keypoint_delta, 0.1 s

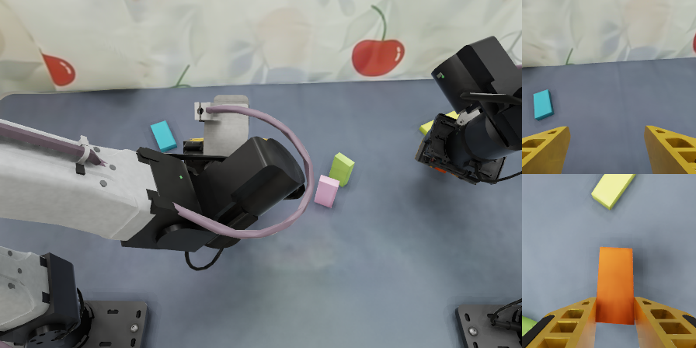R 287 467 342, 8 91 41, 91 11 -41, 29. L -42 426 338, 1 41 91, 100 0 0, 62. Camera 537, 0 83 56, 100 -1 0

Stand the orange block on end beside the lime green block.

R495487514509508477456505499 L479502515491506503483507491
